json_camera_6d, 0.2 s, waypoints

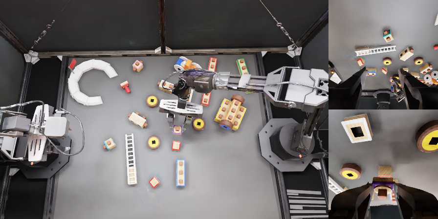R 49 73 867, -8 74 67, 99 14 -4, 31. L -288 85 700, 44 28 85, -2 -95 32, 51. Camera 925, -1 -31 -95
{"right": {"position": [0.049, 0.073, 0.867], "rotation": [0.127, -0.657, 0.743, 0.989, 0.144, -0.043], "gripper": 0.031}, "left": {"position": [-0.288, 0.085, 0.700], "rotation": [-0.896, 0.163, 0.412, -0.025, -0.947, 0.320], "gripper": 0.051}}

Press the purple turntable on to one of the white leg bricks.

{"right": {"position": [0.053, 0.030, 0.875], "rotation": [0.142, -0.661, 0.737, 0.985, 0.167, -0.040], "gripper": 0.000}, "left": {"position": [-0.288, 0.085, 0.699], "rotation": [-0.896, 0.162, 0.412, -0.024, -0.947, 0.320], "gripper": 0.051}}
